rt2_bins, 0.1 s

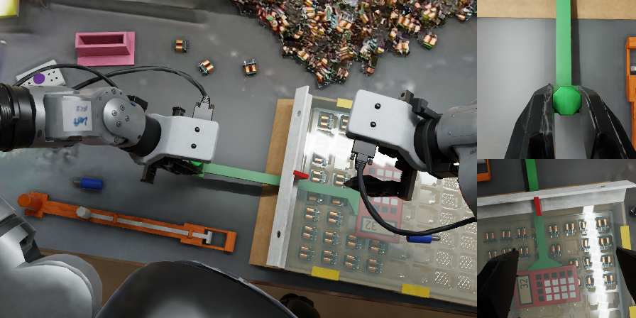R 299 -43 141, -12 48 -87, 98 20 -2, 79. L 207 136 63, 16 -54 -83, -95 -31 1, 18. Camera 100 17 724, 20 11 -97, 47 -88 0

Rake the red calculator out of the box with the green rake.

0 128 128 128 128 128 128 0 129 124 128 128 128 127 255
